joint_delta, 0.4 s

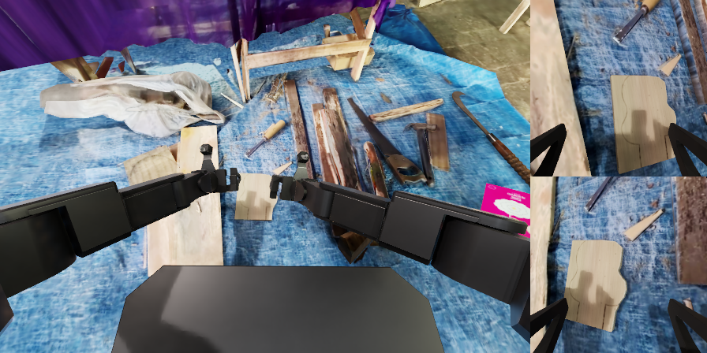R joints -32 16 77 -65 -85 -31 9, 561 -41 120, 53 31 -79, 8 -94 -32, 99. L joints 34 -28 -77 62 86 17 -10, 586 157 122, 54 -31 -78, -10 -95 30, 99. Torso joints 320. Base. Camera 217 23 779, 50 0 -87, 1 -100 0

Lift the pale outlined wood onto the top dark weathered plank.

R497504500505500500500500 B500500500
